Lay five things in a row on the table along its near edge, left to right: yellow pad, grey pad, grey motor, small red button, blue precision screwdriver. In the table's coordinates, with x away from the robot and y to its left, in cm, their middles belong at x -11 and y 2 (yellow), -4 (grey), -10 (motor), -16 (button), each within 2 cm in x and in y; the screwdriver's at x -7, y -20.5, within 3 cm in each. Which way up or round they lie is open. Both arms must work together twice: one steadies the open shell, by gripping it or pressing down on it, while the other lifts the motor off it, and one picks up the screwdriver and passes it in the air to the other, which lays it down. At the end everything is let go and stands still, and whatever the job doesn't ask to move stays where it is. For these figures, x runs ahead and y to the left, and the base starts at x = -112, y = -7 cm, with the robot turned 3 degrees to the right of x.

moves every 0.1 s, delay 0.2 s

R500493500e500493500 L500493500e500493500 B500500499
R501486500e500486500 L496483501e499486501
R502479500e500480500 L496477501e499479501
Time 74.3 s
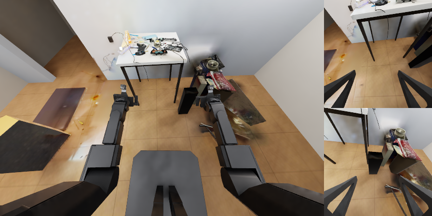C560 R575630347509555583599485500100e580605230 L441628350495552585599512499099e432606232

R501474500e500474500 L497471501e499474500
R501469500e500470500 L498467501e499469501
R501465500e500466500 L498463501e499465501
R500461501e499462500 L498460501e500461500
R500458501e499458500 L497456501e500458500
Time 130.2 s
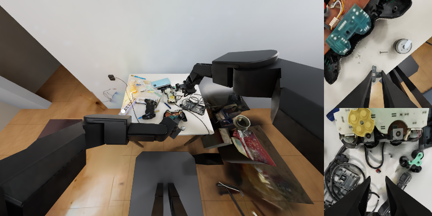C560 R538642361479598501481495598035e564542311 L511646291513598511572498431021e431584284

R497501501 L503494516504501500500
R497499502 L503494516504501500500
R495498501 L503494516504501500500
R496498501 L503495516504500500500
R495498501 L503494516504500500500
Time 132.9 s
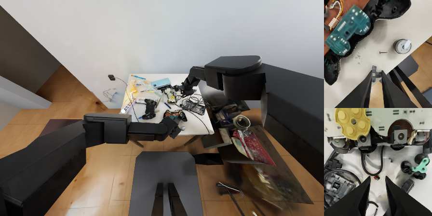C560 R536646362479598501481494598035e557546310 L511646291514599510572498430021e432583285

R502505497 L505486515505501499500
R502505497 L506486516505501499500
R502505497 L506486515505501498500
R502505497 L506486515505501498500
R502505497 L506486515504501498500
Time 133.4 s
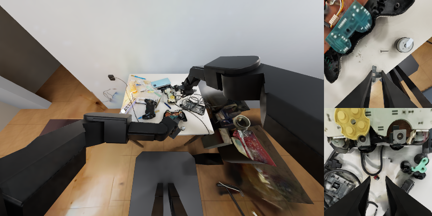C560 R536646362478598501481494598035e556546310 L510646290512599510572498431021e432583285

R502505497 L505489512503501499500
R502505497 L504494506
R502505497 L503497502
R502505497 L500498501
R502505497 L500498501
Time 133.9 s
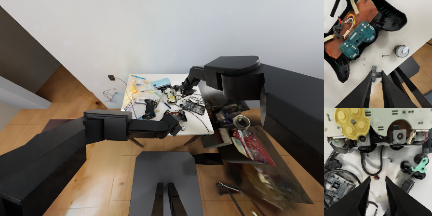C560 R536646362478598501481494598035e556546310 L512643294513598513572500430021e432581287

R502505497 L500499502
R502505497
R502505497
R502505497
R502504497 L499503501
R502504497 L499506502
R502504497 L499508502
R502504497 L498508501
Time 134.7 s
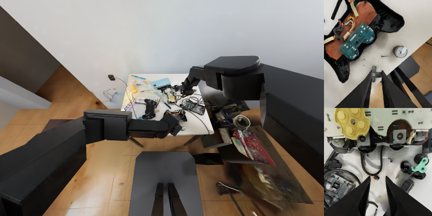C560 R536646362478598501481494598035e556546310 L512643294514598514571500429021e432581287

R502503496 L498507498
R502503496 L499506496
R501503497499499501495 L499506496499500501520
R500502497499499501495 L499505496499499501520
R504503497499501499492e506503499 L500505496499499500513
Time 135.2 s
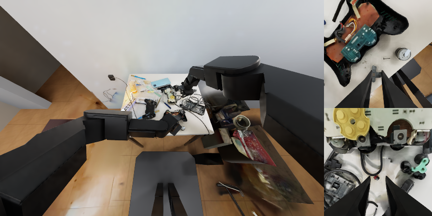C560 R536646362479598501480494598034e556546310 L512644296514598515571501429024e433581287

R502502498500501500492e506503499 L500504496
R499503498500501502492 L498504497
R502502499500499500492 L498504496
R502502499500498499492 L499504496
R504502499501499498492 L499503496
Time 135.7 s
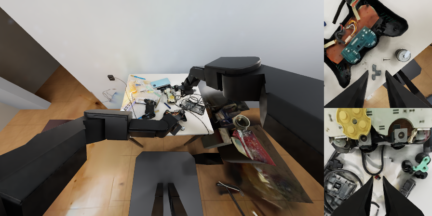C560 R535646361477597501482495598020e557546310 L512644296514598515571501430039e433581287

R504502501501499498494 L499502497
R500502500501499500494
R503502498499500499495
R502502498499500500495
R502502498500500500506
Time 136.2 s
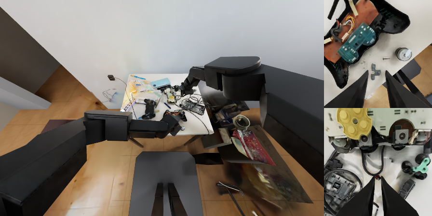C560 R535646361478598501480494598014e557546310 L512645295514598515571500430039e433582287

R503502498
R500502498
R501502498
R501502498
R501502498
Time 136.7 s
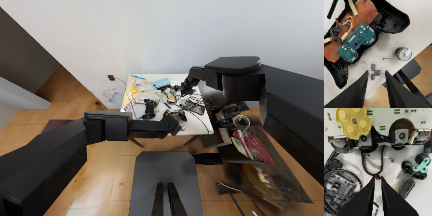C560 R535646361479598501480494598014e559546310 L512645295514598515571500430039e432582287

R501502498
R501502498
R501502498
R501502498
R501502498
R501502498
R501502498
R503491499 L500489500
R506481499 L500479500
R511465491499505502500 L499464505506503495500
R510452487499510502500 L496454512511505490500
R507457478500508505500 L487459525510504492500
R504471471500506505500 L484470531506504496504
R501480464499505505500 L486474538505503497500
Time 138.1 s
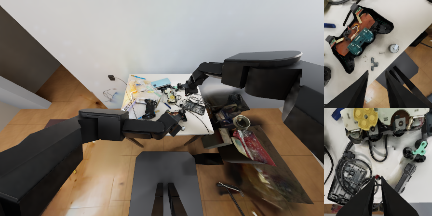C560 R543637357483599503493496600014e578540308 L511635293521596517568499427039e428579288

R504483464499505504500e548501475 L484476542505502498507
R507483463499505504500e546502473 L482481542503502500505
R507483464500506504500 L482483544503502501500
R506482464500506503500 L483486549504500501506
R502483463500506504500 L485487549504500501505
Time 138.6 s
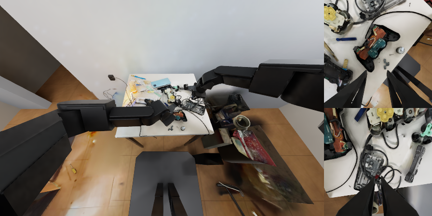C560 R550630342483598505510497599014e603539297 L506627305527595517561497421046e418569291

R501485462500505504500 L486488548503501501500
R496488461500506503500 L492490549502501503500
R490490462500507503500 L497492552502500505500e513486514
R483492459500506504500 L503493550501500505500e520488516
R480494461500505504500e512514481 L515494544500501503500
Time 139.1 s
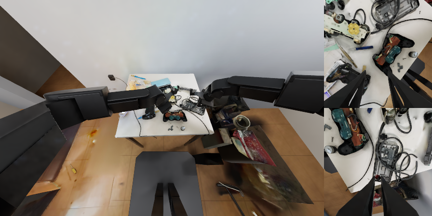C560 R555627325484598507527497596014e617539285 L501624323526595515556498417051e416561296

R479495462500505503500e509517483 L515495544500501504500
R477497465501506504500 L515496546501501505500
R478499467502506504500 L515497544501501505500
R482503468501507502500 L515497544500501505500
R483505469500507502500 L513497543500501505500
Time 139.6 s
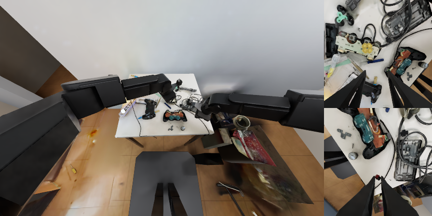C560 R548629307483598508543500590014e621547278 L509625339521597511551498414051e429557303

R485511478501505503500 L505496531501499504500
R489514487501502503500 L498495519502498503500
R492515494501502502500 L496495509
R494512499502502501500 L496495508
R496511502502502501500 L497494508
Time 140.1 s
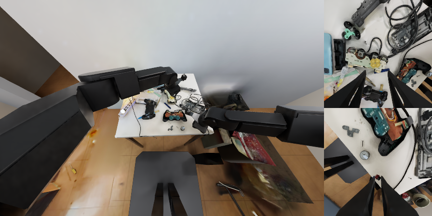C560 R544636295484598509555501584014e620555273 L514626349518598508549498413051e442553307

R497509503e497510496 L497493508
R498507505e498508497 L498494507
R497505507 L499496504e499501499
R496503511503500501500 L499499501
R495503509503499501500
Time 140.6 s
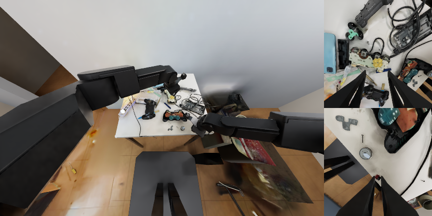C560 R544642292485598508557502582014e619560272 L513624351516598510549500413051e442552308

R496504508503499501500
R496501507
R497499507
R496497507 L501502498
R496497508 L500502498
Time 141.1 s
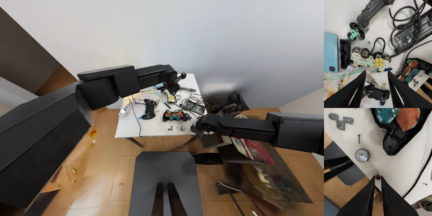C560 R544645292485598509558502582014e618561272 L513624352516598510549501413051e442552308

R496497507 L500502498
R496497507
R497497506
R498498505
R499498504
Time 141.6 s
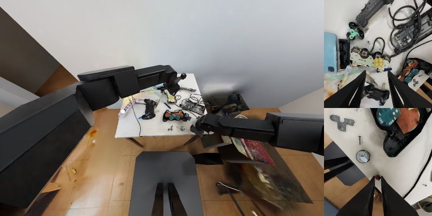C560 R544645293484598510557501582014e618561272 L513624351516598510549501413051e442553308

R499499502
R500499502
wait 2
L501507500500505500500
R500501500 L502513499500509499500
R500502500 L500515500499507501500
L501512498499505501500
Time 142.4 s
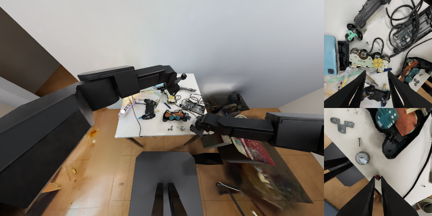C560 R543644294484598510557501582014e618561272 L514625351518598509545500411051e442553307

L503510499500503501500
R500501500 L502510499
L502510498
R500502500 L503510497500502501500
L503510498
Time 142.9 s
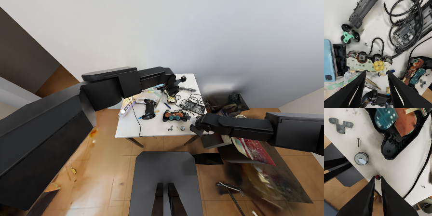C560 R543645294484598511557500582014e618562272 L514629352518598508540500408051e444553308

L503508499
L502505499
L501502499
L502501498
L502501498
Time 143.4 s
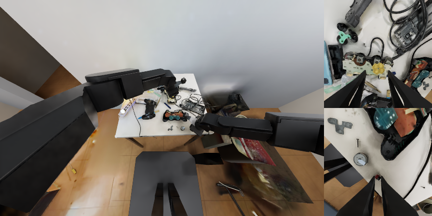C560 R543645294484598511557500582014e618562272 L514632352518598508539500408051e446554307

L502500499
L502500499
hold
hold
hold
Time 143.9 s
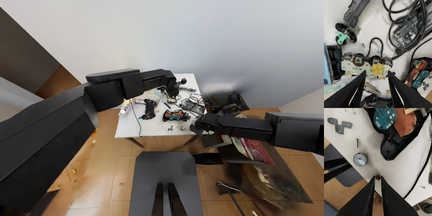C560 R543645294484598511557500582014e618562272 L514633351518598508538500408051e446554307

R499501500 L500503500
R498502501 L501506499
R498501501 L500506499
R499501501 L500508498
R499501501 L499508499
L499509499
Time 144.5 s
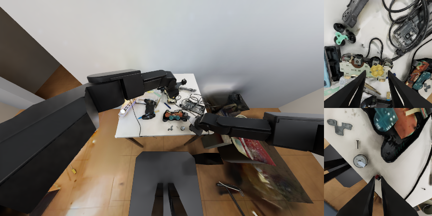C560 R542646295484598511557500582014e617562273 L515634351518598508538500408051e447555307

R498501500 L499508499
R500500500 L499505499
L499504500
R500500500500500500519 L499504500499500500495
R500500500500500500519 L499504500499500500495
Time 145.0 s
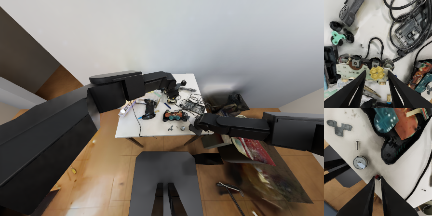C560 R542646295484598511557500582014e617563273 L515636351518598508538500408051e448556307

R500500500500500500513 L497504500500499501492
L496504500500499501492
L496504499500499501492
L495504499499499501492
L495504499499500501492
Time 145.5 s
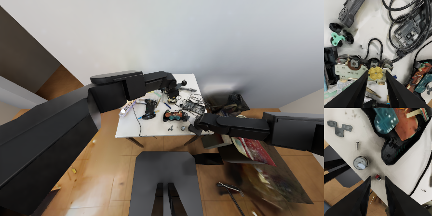C560 R542646295484598511557500582032e617563273 L516636351519598508537500407039e449556307

L495504500500499501492
L495504501500499501492
L495504500499499501495
L495504500499499501495
L495504500500499501506
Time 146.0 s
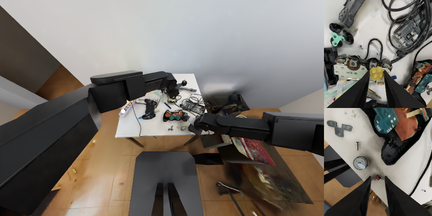C560 R542646295484598511557500582032e617563273 L516636351519598508537500407033e449556307

L495504500
L496504499
L497504499
L497504499
L496504499
L496504499
L496504499
L497504499
L497504499
L496504499
L495504499
L496503499
L497504499
L498492499
L497481499
L496469495503503491500
L495460493506506482500
R500493500 L483467485505507488500
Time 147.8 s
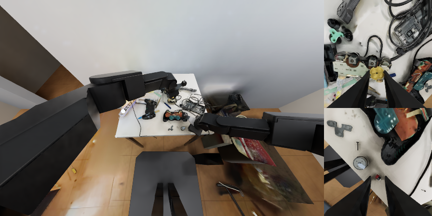C560 R542646295484598511557500582032e617562273 L515635349518598507537500407033e446555307

R501487500 L480478476502508495500
R500482499 L484482471501510497500
R498482501 L490488478501507498500
R502475505502502502500 L486491478501506499500e474504488
R506468506502503501500 L483492473500506499500e471505486
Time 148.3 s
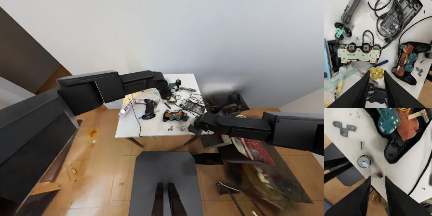C560 R541644294484598510556501583032e617562273 L506626341531595509528500404033e426554303

R506461507502503502500 L479492468499506497500
R503471505502502502500 L484491480501505498500
R500476513503502502500 L491492477501506498500
R498478521503503502500 L493494468501507498500
R497473531504505503500 L491495460500508498500
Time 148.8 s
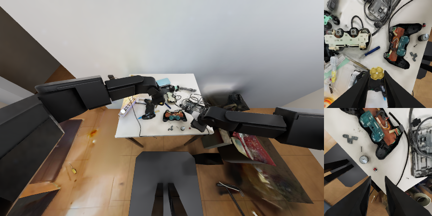C560 R543633297483598513559499581032e620557272 L496625331531595506520500402033e414555297

R498480521503503502500e501496501 L491496472500505499500
R494488520502503501495e496502504 L500497473500506499500
R487492525502504502495 L507498467500507499500
R482493530503504502495 L508501458500508499500
R489493523502503501500 L505500468500506499500e494511490
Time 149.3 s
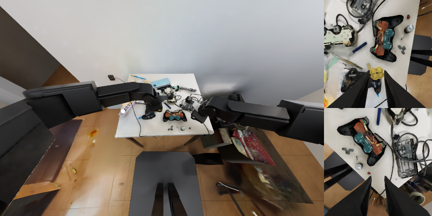C560 R541625308482597519563497577029e620555274 L494625318532595504511500401033e408556293

R487499521502504501500 L505502471499506500500e498512491
R482506520502505501500 L506506471500506501500
R473509521503504502500 L510508466500508501500
R481505514502502501500 L509503475500506499500
R484507514501503501500 L507510482500505503500
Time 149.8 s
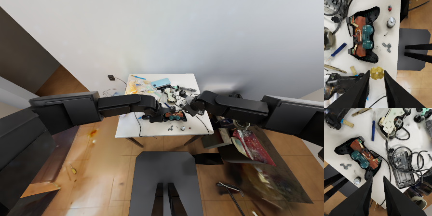C560 R532625318481595523568496573025e612559281 L495630303529596501501500400033e408562290

R480510518502504501500 L504516490501505507500
R475512519503504501500 L506520489500506507500
R480508510e481515504 L503515494500503505500
R489509507500502500500e487513500 L500509498
R491509507500503500500 L501506501
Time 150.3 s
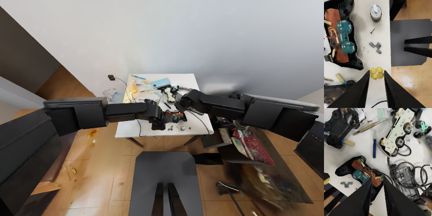C560 R521629326480594528571494570025e601565287 L497638295520598499493500400033e412566290

R490508509501503500500 L502506500
R487505506 L503505499
R492505505500502501500 L503503500
R496505505 L503502500
R496504504 L503501500
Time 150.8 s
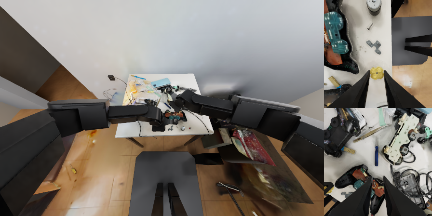C560 R515632329480593530573494568025e595569288 L496642295519598499493500400033e413568290

R495504503500502500500 L503501499
R494503503 L503502500
R494503502 L503501500
R498503501 L503500500
L503498500
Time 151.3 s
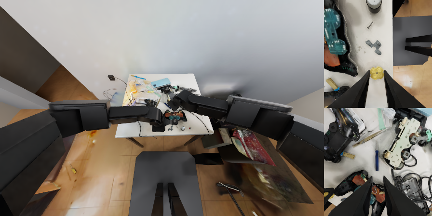C560 R513634331481593531574493567025e591570289 L496643295519598499493500400033e414568289

L503498500
L503498500
L503498500
L502498500
L502498500
L501498500
